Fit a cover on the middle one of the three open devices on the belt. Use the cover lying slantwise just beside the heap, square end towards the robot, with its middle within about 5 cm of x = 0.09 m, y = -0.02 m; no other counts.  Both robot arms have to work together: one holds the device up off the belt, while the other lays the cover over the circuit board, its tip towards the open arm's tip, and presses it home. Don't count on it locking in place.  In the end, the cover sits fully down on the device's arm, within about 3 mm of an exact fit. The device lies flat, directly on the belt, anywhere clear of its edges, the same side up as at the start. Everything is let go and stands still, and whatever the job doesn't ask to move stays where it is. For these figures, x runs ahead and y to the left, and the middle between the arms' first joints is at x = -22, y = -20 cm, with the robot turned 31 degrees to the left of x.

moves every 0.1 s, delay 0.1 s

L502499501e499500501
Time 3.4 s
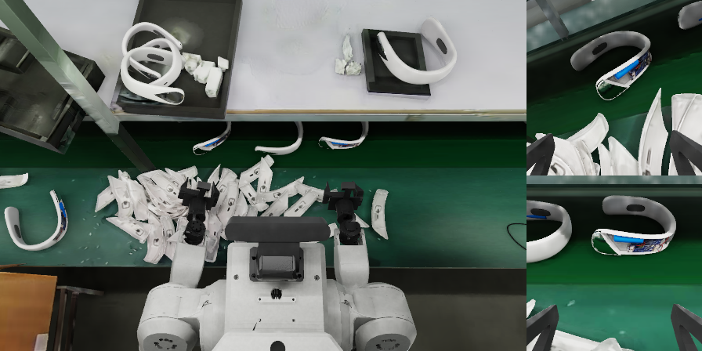C570 R564817358501540592600501498089e557802200 L438814361498537593594533489089e425800203

R502500500 L509499502501502499500e497501503
R502500500 L515495505501503498500e493501506
L523492508502505497500e489503511
R502501500 L530487511502506496500e486503515
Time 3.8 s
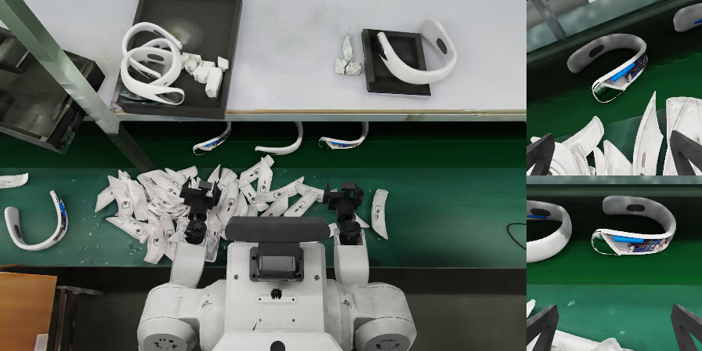C570 R564817358501540592600501498089e557802200 L441813362501537593594531487089e424800204

R502501500 L533485511503507495500e483503518
L538484511503508495500e479503521
L541484509502509495500e476502524
L544484507501511495500e474501526
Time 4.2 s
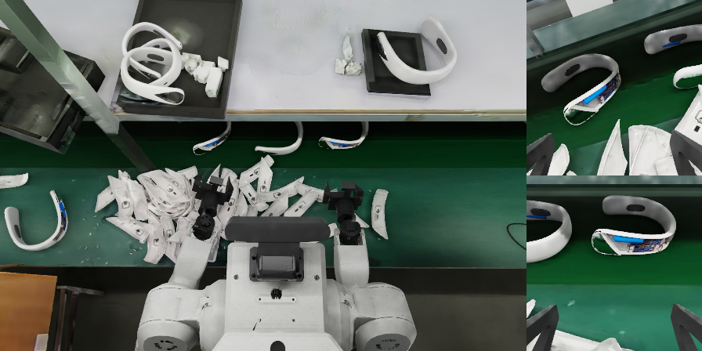C570 R564817358501540592600501498089e557802200 L455808365512534593595524479089e417801211

L544484504501511496500e472500528
L545487501501511496500e470498530
L545490496499512496500e469496531
L542492493498512497500e468494532
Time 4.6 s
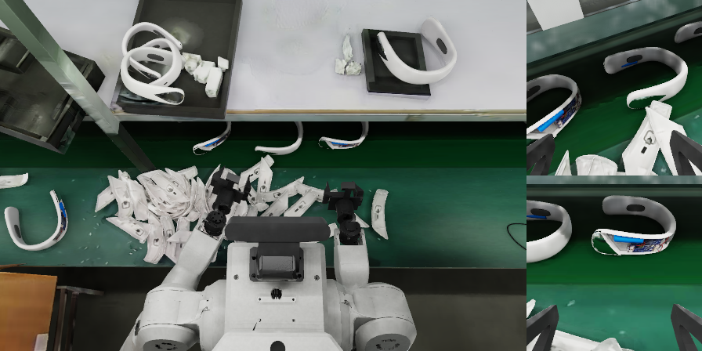C570 R564817358501540592600501498089e557802200 L474803365529533590592517464089e407801221

L538495489497512499500e467491532
L536500485496512500500e466489533
L531504482495511500500e466487532
L525507480494510501500e467484531
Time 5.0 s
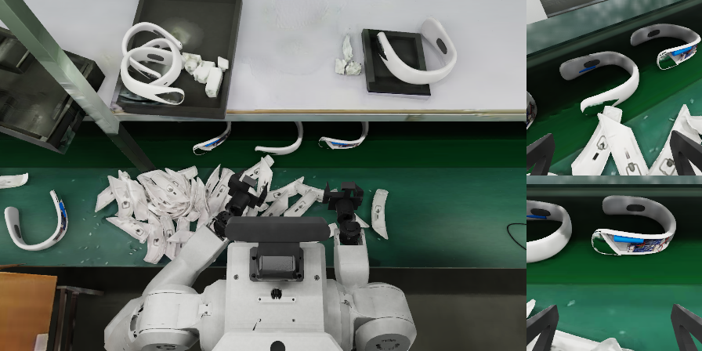C570 R564817358501540592600501498089e557802200 L490803358545537582585511448089e395798233

L518511479494509502500e467482529
L513514477493509503500e468480528
L508517476493508504500e469479526
L502518476492507505500e471478524
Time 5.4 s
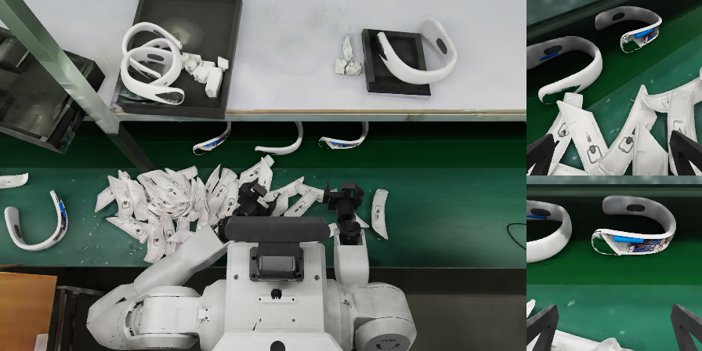C570 R564817358501540592600501498089e557802200 L498808348554546571577506437089e383791244

L497519476492506506500e473477522
L493519478492505506500e475477519
L490519479493504506500e477477517
L487519481493503506500e479478514
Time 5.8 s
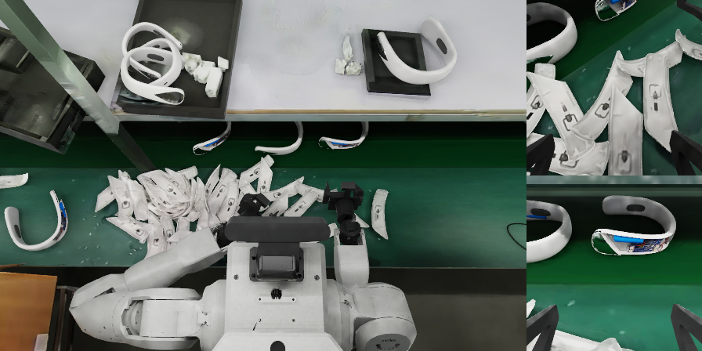C570 R564817358501540592600501498089e557802200 L498817337556559558571503430089e373782252

L486517482493503505500e481479512
L486515485494502505500e484481510
L486513487495501505500e487484508
L489511489496500504500e490487506
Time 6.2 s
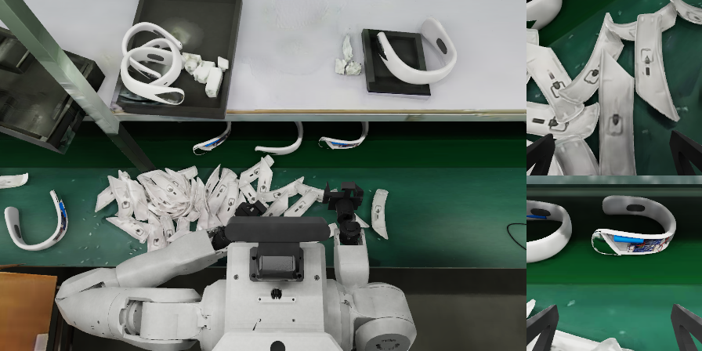C570 R564817358501540592600501498089e557802200 L493823329553568551569501427089e366775256

L491507493497500503500e493491504
L495504496e495494502
L498503498e498497501
hold
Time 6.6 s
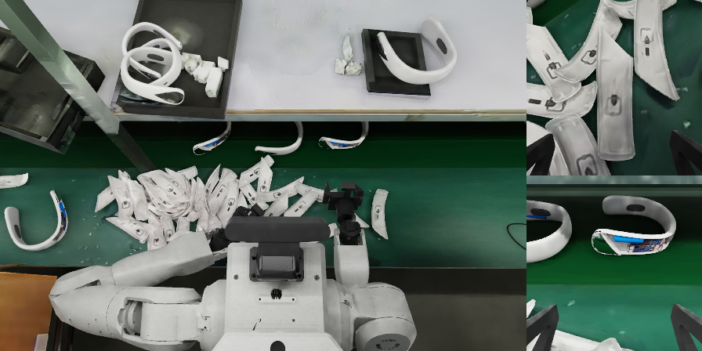C570 R564817358501540592600501498089e557802200 L491825328551571549568501427089e364772257

L500502499
L499502499
hold
hold
hold
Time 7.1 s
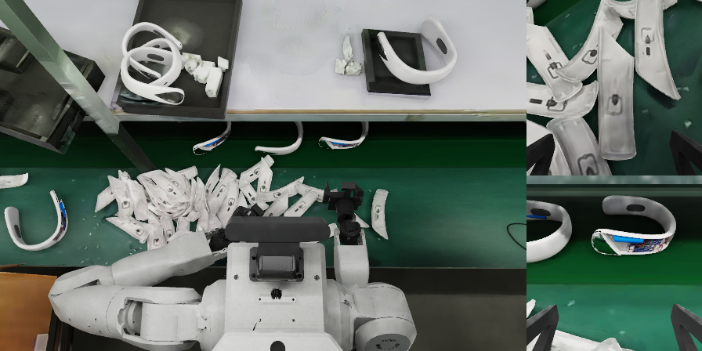C570 R564817358501540592600501498089e557802200 L491825327551571549568501427089e364772257

hold
L501504498502497501462
L501508497503494503462
L502518494502494503476
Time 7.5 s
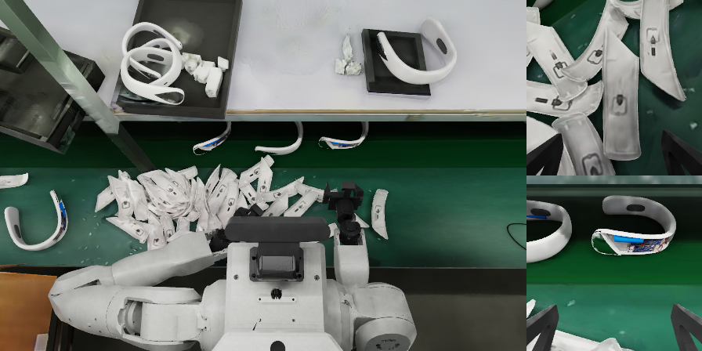C570 R564817358501540592600501498089e557802200 L489825329547570554572506431055e365773257

L506525491500496501500
L503522494500497501500
L502517498
L502514500
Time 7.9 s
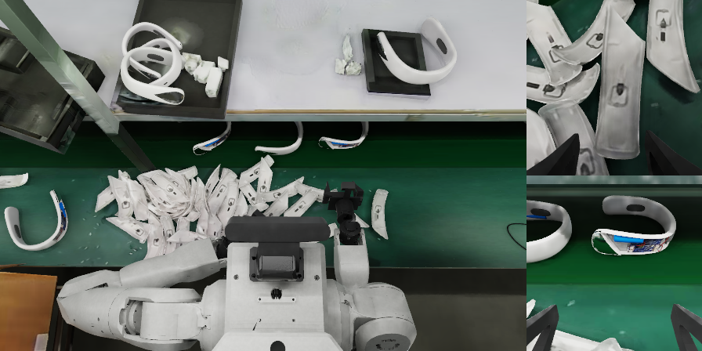C570 R564817358501540592600501498089e557802200 L490833326543571556574507433050e368777254

L503512500
L502511500
L502507498
L503506498
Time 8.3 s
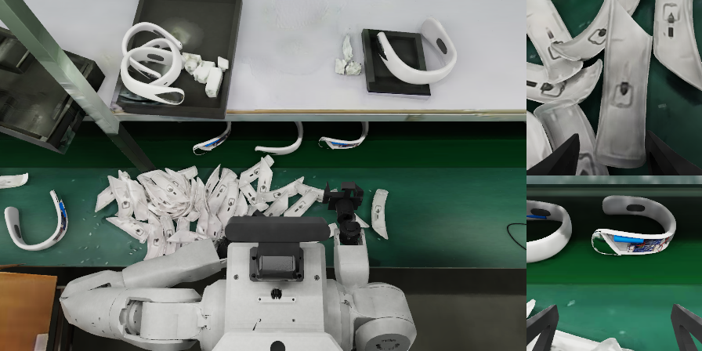C570 R564817358501540592600501498089e557802200 L490837327543570557575508434050e369778254

L503507499
L503509499
L503508499
L503506499
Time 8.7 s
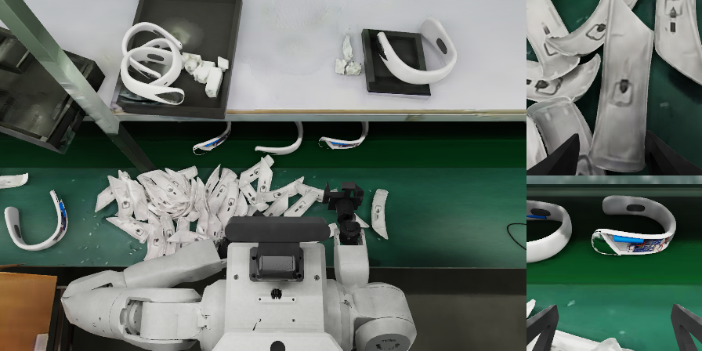C570 R564817358501540592600501498089e557802200 L490839328543570557575508434050e369778254

L503503498
L503502498
L502501498500500499483
L502501499500500499483
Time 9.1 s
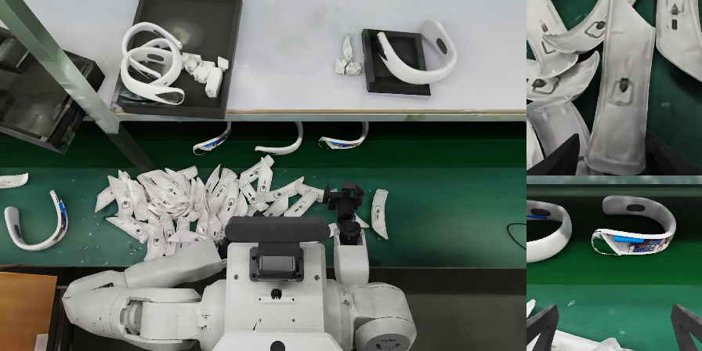C570 R564817358501540592600501498089e557802200 L490840328543570557575507434047e370779254

L502501498500501500490
L502501498500501500490
L502501498499500500490
hold
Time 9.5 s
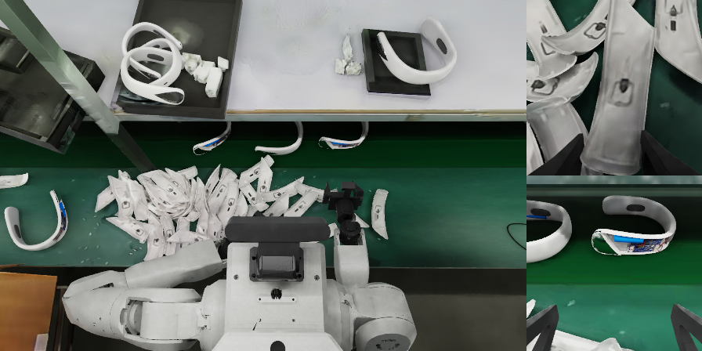C570 R564817358501540592600501498089e557802200 L491840328543570557575507434044e370779254

hold
hold
hold
R495495502499496507479 L502495498495496495490
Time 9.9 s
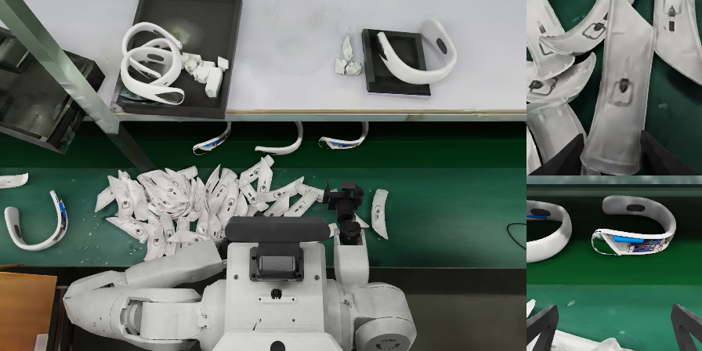C570 R564817358501540592600501498089e557802200 L491840327543570557575507434044e370779253

R490490503498492514479 L505489497490492490490
R490487503498491517489 L507487493487490488490
R490483505499491517500 L509484493488491487490
R489486505498491517500 L508476495488494486490
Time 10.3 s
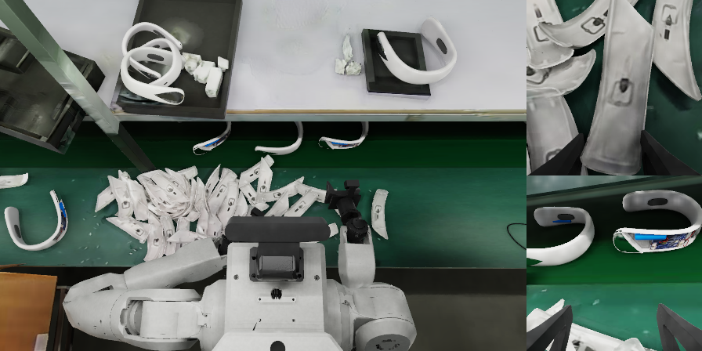C570 R560815358484541590598521508067e558803202 L493838325547573550581488442043e370780252

R490487505498491517500 L505468497488496486490
R490486505498491517500e514505514 L503468504494495488490
R490486504498491516500e517505515 L500475511500493491490
R491488504497490516500 L503481511501493492490
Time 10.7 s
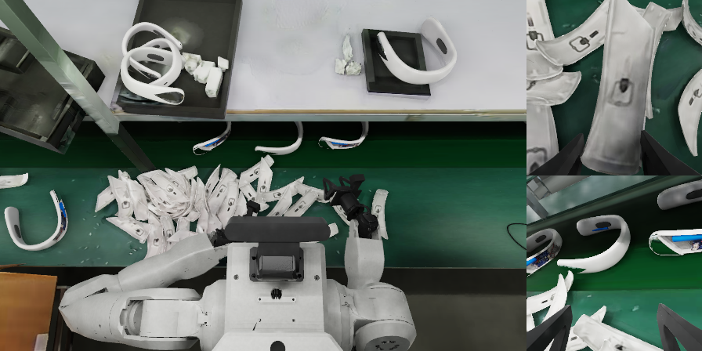C570 R554808360460535584585548521067e560805208 L495824327557568547581465452043e369779250

R492488505498491516500 L504484509501493492490
R490487505498491517500 L504483511502492491490
R489487504498491517500e520503515 L505482512502492491490
R489487505498491517500e527501514 L505484511501493491490
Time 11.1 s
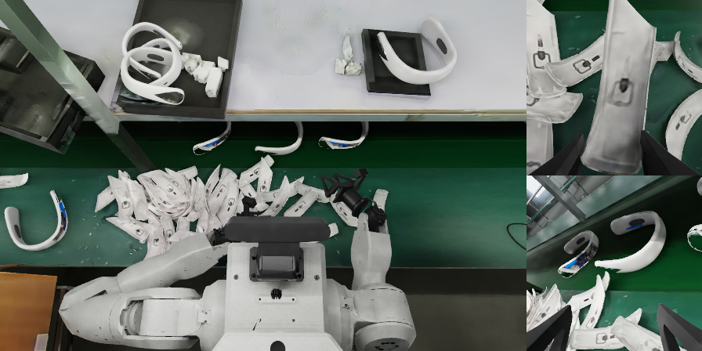C570 R550803361441525577567568529067e565807213 L497820330559561553581457460043e370779248

R492488504498490515500 L505485511501493491490
R491489505497490516500 L505485512502492491490
R488488505497490517500e519501517 L505486512502492491490
R486490506498491517500e525500516 L506486511501493491490
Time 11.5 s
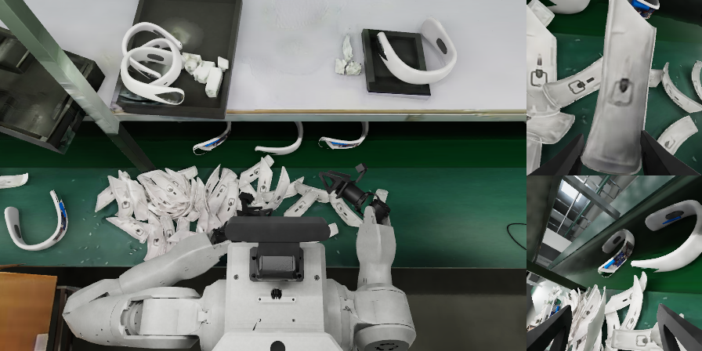C570 R546799362428514568548581534067e571808218 L498815334560554559579449466043e372781247

R486493506498490516500 L505487512501493491490
R487497508498491516500 L505486512502492491490
R481496509498491517500e516501520 L505487511502492491490
R477497508497491517500e521499520 L505487511501493491490
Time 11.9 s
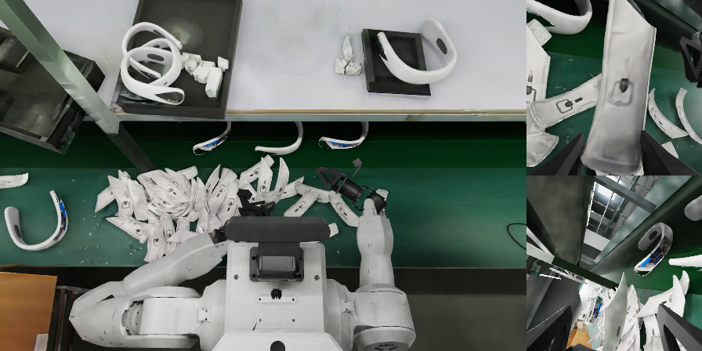C570 R540796364419496558521591536067e576808225 L500809338560545565575440473043e375785245

R481499508497490515500 L504487512501493491490
R486498511498491516500 L504486513502492491490
R481496511498491517500e512500526 L505487512502492491490
R476497509497491518500e515499526 L505488512501492491490
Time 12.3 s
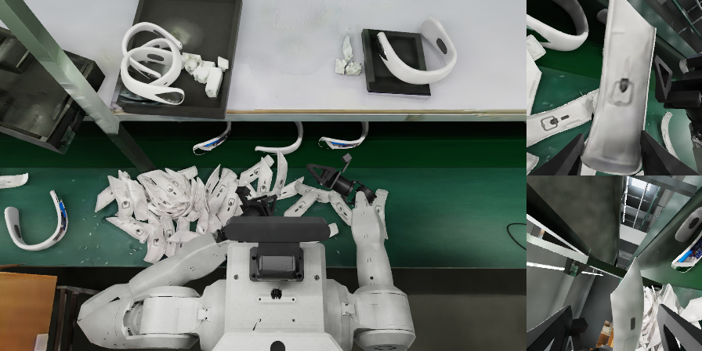C570 R529794367415474546489594533067e581809234 L503804343559536573568430479043e381789243

R481499509498490516500 L504487513501492491490
R487498512498492516500 L504486513502492491490
R481496511498491516500e505500530 L505487512502493491490
R485497506499494510500e516496522 L505487512501493491490
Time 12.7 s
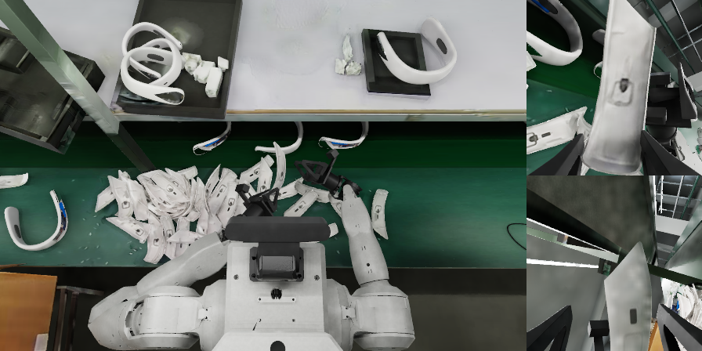C570 R522794370419454536462588527067e583809242 L504799348555528579561422485043e387794241

R496500504 L504487512501492491490
R511497506 L503487512501492492490
R504499502e526492507 L503490509501494493490
Re530490509 L502492508501495494490
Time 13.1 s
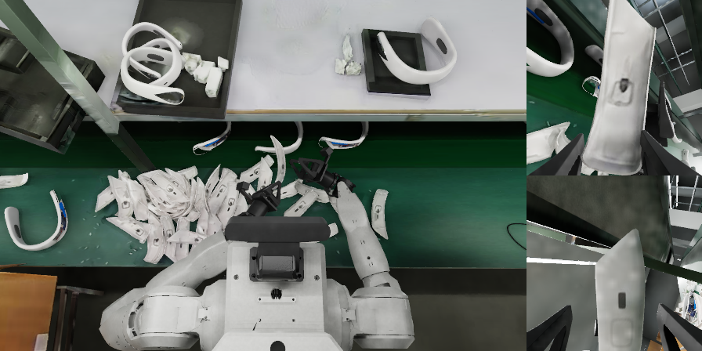C570 R521793371419453534460588527067e587808247 L506795351551522583554417489043e393797240

L500495506501496497490
R509497504 L500495505501497497490
Re527489509 L500494505501497496490
R494503497e531486511 L501494506501496496490
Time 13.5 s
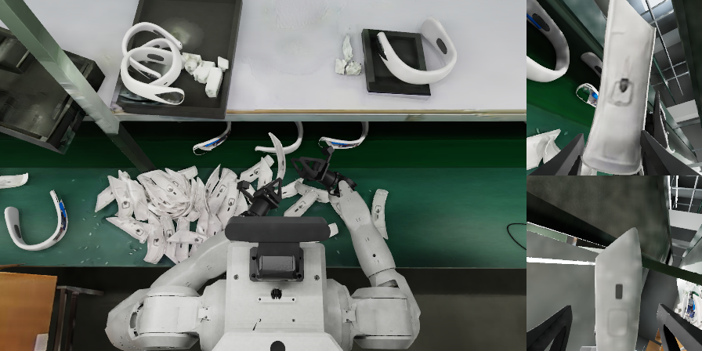C570 R521793371419453534460588528067e593806249 L507793353548519586550414490043e397799239

R500504499 L501494506500496496490
R510497505 L501495505500497497490
R500498501e517492507 L499497504
R494503496e515492506 L499498503
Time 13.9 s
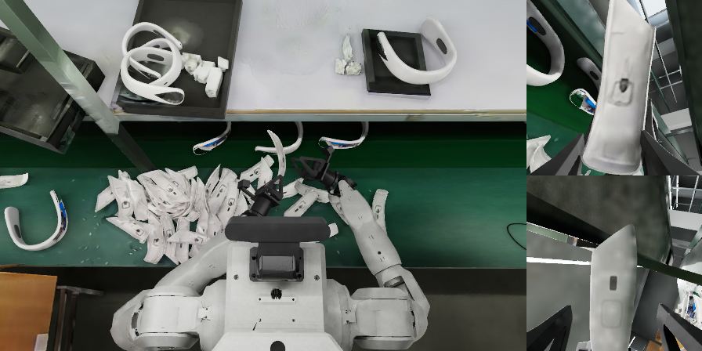C570 R521793372419452534460587528067e600803251 L508791355546516587546412492043e400801239

R498503498 L498499502
R505499502 L498499502
L498499502
R498501499 L498498502
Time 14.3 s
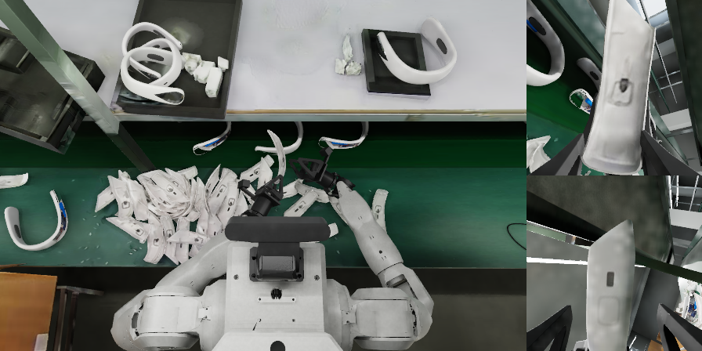C570 R521794371419453534461588527067e602802252 L507791355546516587546412492043e400801239

L499499501
hold
hold
hold
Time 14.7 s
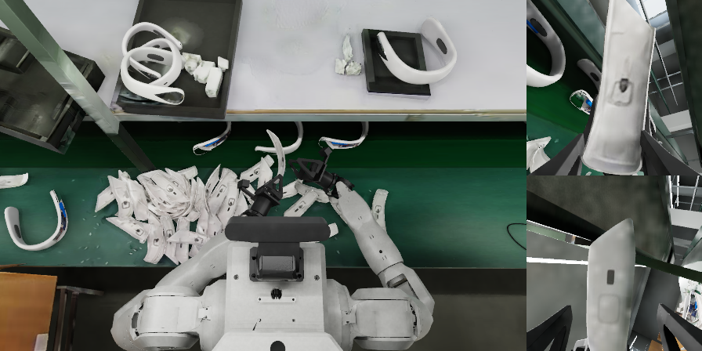C570 R520794371419453534461588527067e602802252 L507791355546516588546412492043e400801239

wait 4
R490492505499500501500
R480484510499499503500
R473479513
R469477512e491502522
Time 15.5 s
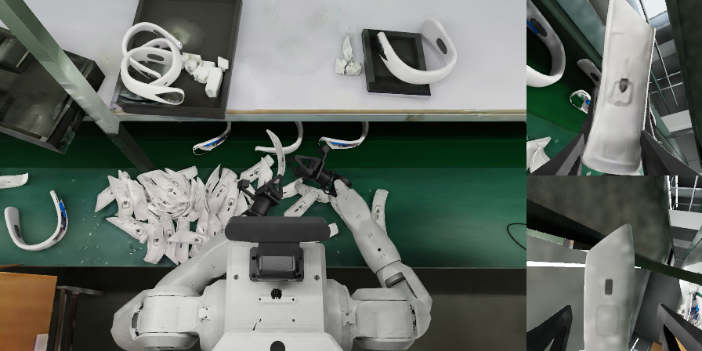C570 R515790374419452535459588525067e600802255 L507791355545516588546412492043e400801239

R481486507e499498515
R494494503
R505498503
R502503500
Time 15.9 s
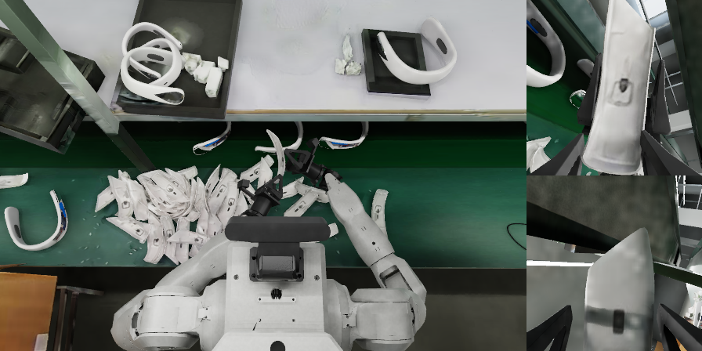C570 R510785376420451533458587526067e598803259 L507791355545516588546412492043e400801239

R500502499
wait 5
R500502500
R500504500500499500500
R500503500
Re507496505
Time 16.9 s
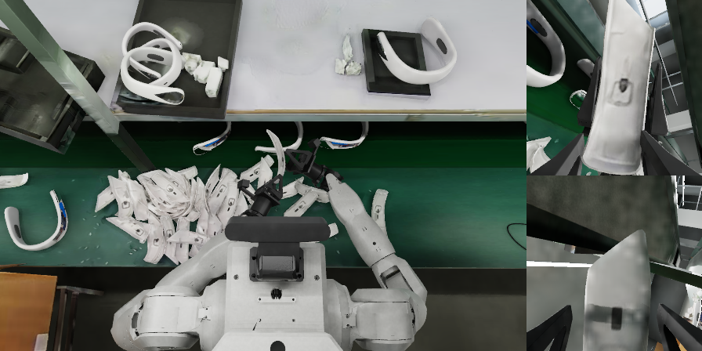C570 R510786376420451534458587526067e599802259 L507791355545516588546412492043e400801239

Re507496505
R502499501
R503498502
hold
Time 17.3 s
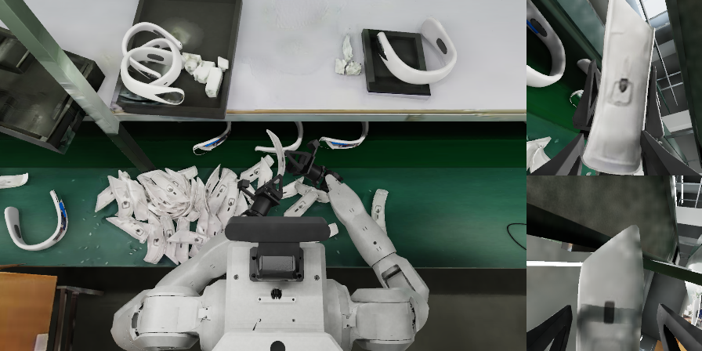C570 R510787375419451533458587525067e600802260 L507791355545516588546412492043e400801239

hold
hold
hold
hold
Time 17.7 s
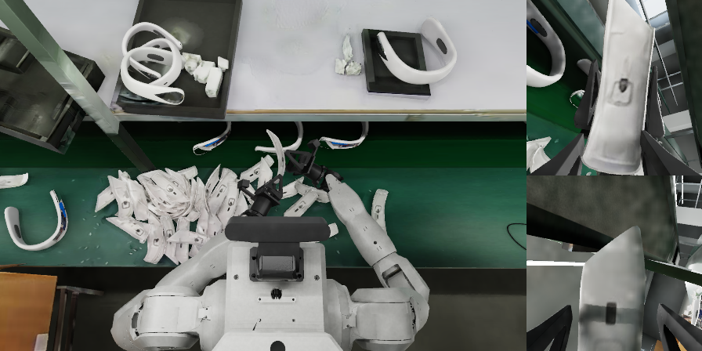C570 R510787375419451533458587525067e600802260 L507791355545516588546412492043e400801239

hold
R500500500500500500474
R500500500500500500474
R500500500500500500485
R500500500500500499495
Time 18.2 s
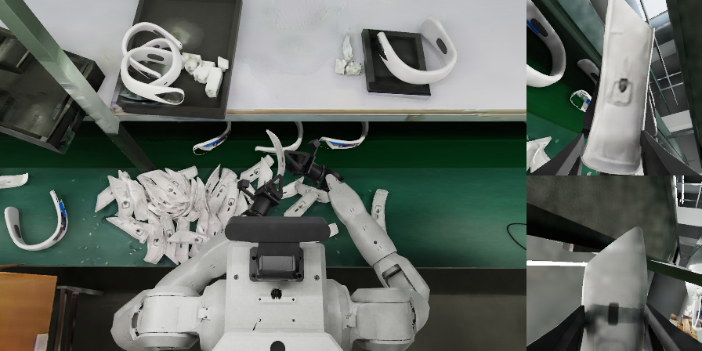C570 R510787376419451533458587525047e600802260 L507791355545516588546412492043e400801239

R500500500500500499495
R500500500500500500495
R500501501500500500505
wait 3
L500500500500500500515
L500500500500500500515
L500500500500500500512
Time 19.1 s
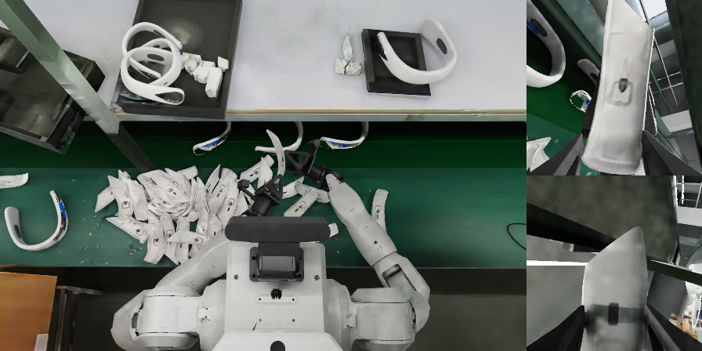C570 R510787376419451533458587525047e601801260 L507791355545516588546412492050e400801239

hold
hold
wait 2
L489499494
L478497488
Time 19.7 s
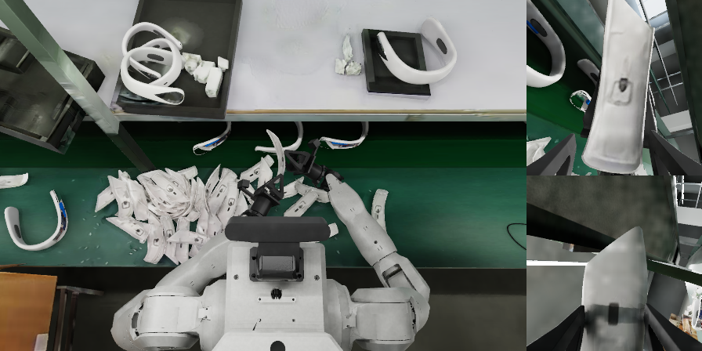C570 R510787376419451533458587525047e601801260 L507791355545516588546412492056e399800238

R507495494504499494500 L471498483
R515489488508499488500e536481501 L471501480
R522485485510499485500e547474499 L482506494500506506500
R525485486511500484500 L491509508501512512500
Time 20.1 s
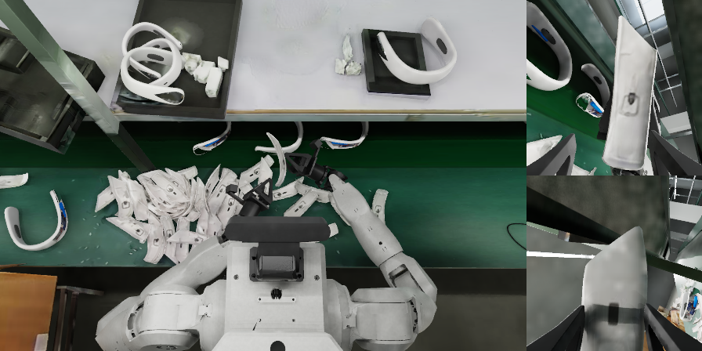C570 R514785372413459528468589531047e609797260 L497790349547517587547412492056e388794236

R523486486510500484500 L494509519502515515483
R521486485510499485500 L491504524503514515483
R518488484509499485500 L493505522503514515490
R517489485509499485500 L494506521503515514500
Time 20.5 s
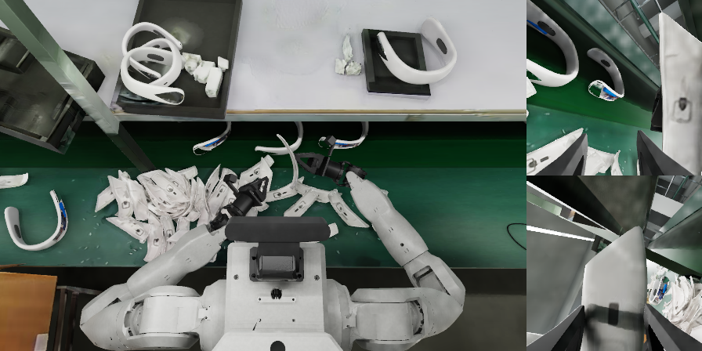C570 R521778367406475523487589544047e624787259 L495794356559526576561424478038e380788246

R514489485509499485500 L494507522502515514500
R510488485510499485500 L493508521502514515500
R505489486510499485500 L493506522503514515500
R501489486510499486500 L494505521503514514500
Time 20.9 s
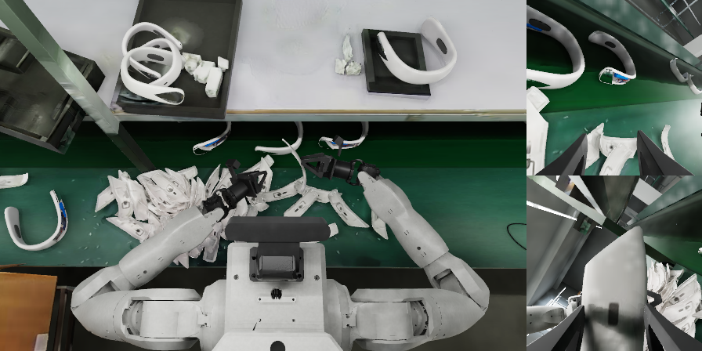C570 R525775362403490520503584554047e633778258 L494797362567535565567435465038e375783257

R498489487510500486500 L493506523502514514500
R496488487510499486500 L493506523502514514500
R495488487509499485500 L494506523503514514500
R495488488509499485500 L494505523503514515500
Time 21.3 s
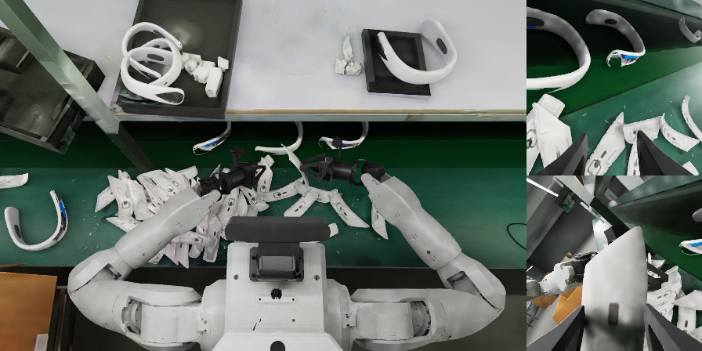C570 R524771357403511520521572566047e640770258 L493801370572548550569451447038e373779271

R495486487510499486500 L498507523503514515500
R495487488510499486500 L501508524503514514500
R495488488510498486500 L506510525503514513500
R495487488510498485500e512477510 L511511523502514513500e510486546
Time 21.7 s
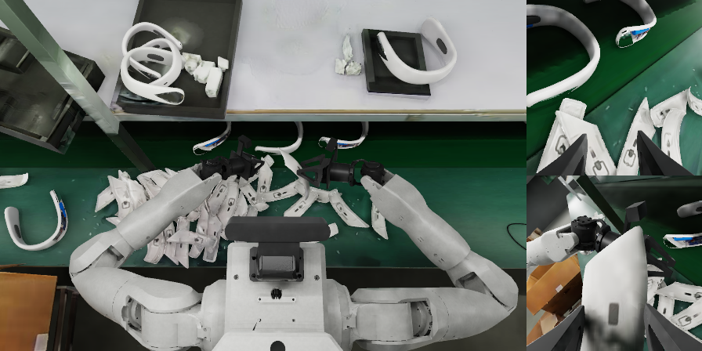C570 R522767353406525521532560573047e644764259 L492806376570560538566465434038e374775282

R495487488510499485500e512476511 L515512523502514513500e512483550
R496486488510499485500 L515514525503516515500e515479553
R495486488511498486500 L517516529503517517500e521477559
R495487488510498486500 L520518532503518518500e526474563
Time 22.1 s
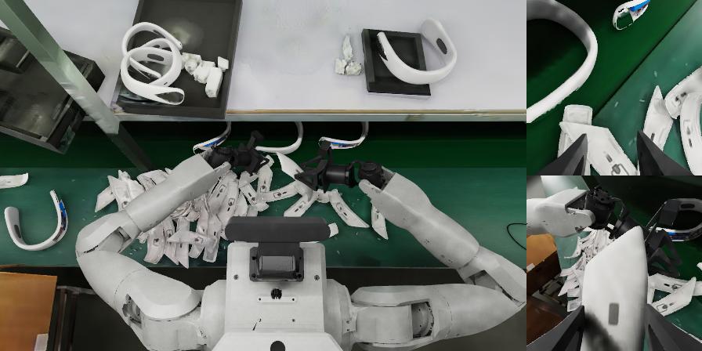C570 R521763349414544525543538582047e648756264 L498813382565571527558476422038e379771298

R494487487510499486500e506482516 L522519533503520519500e531470567
R494486488510499486500e506480518 L523521534504522521500e536466570
R496486490511499486500 L523521535504521521500e539463569
R496484492510499488500 L521519534504520520500e540461566
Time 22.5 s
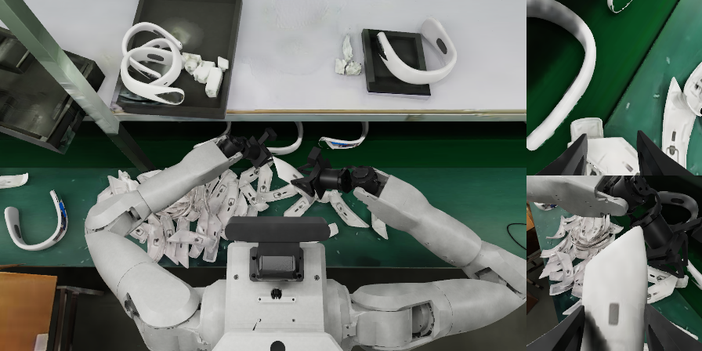C570 R519760344422555529548523585047e649752268 L503819387559579519548484414038e385766310

R495489492507499491500e502485517 L519516532504518519500e538461560
R496494494503499495500e505481513 L513509527503514514500e530466547
R498493497504499495500e506479512 L511505524503511512500e526468540
R501489501506500495500 L509501521503508509500e522474531
